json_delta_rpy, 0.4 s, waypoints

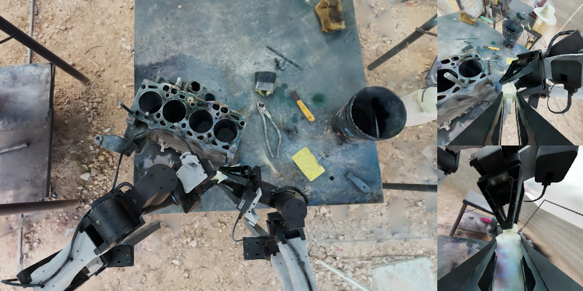R 255 -133 345, 39 91 12, 72 -38 57, 35. L 251 -108 371, 23 -76 -61, -85 -46 25, 21. Camera 226 -127 981, 17 -1 -99, -5 -100 0

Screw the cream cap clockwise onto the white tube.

{"right": {"position": {"x": -3.4, "y": 2.3, "z": 0.4}, "rotation": {"roll": 0.5, "pitch": 1.2, "yaw": 1.1}, "grip": 0.24}, "left": {"position": {"x": -1.2, "y": 1.1, "z": -0.1}, "rotation": {"roll": 1.2, "pitch": -3.5, "yaw": -2.9}, "grip": 0.00}}
